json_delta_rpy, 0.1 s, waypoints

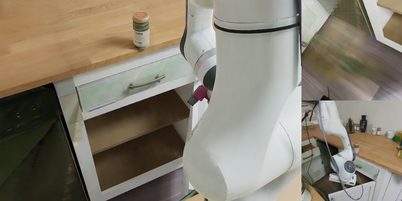R 268 -86 -167, 7 43 -90, 57 -76 -32, 79. Camera -171 270 595, 61 -30 -73, -45 -89 0

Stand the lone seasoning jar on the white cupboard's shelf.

{"arm": {"position": {"x": 111.4, "y": 10.0, "z": 104.2}, "rotation": {"roll": 9.1, "pitch": -19.9, "yaw": -20.9}}}
